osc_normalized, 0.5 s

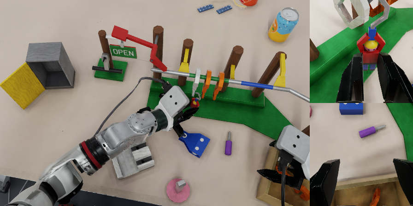R 290 -262 86, 22 61 -76, 94 -34 1, 66. L 396 -85 51, 65 -67 -35, -71 -70 1, 15. Camera 75 -59 662, 45 10 -89, 22 -97 0

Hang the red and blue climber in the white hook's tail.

[0.000, 0.000, 0.000, 0.000, 0.000, 0.000, -0.62, 0.033, 0.002, 0.006, 0.003, -0.009, 0.279, 1.00]
